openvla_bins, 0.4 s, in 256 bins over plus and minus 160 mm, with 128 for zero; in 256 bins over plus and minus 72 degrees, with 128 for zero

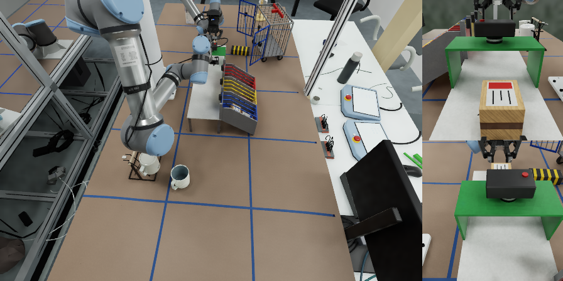R -26 -436 1229, 5 -9 99, 100 6 -5, 81. L 8 -679 1498, -7 99 -13, -100 -6 5, 40. Camera 1007, 0 -57 -82

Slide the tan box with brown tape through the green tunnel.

128 128 128 128 128 128 237 128 128 128 128 128 128 46
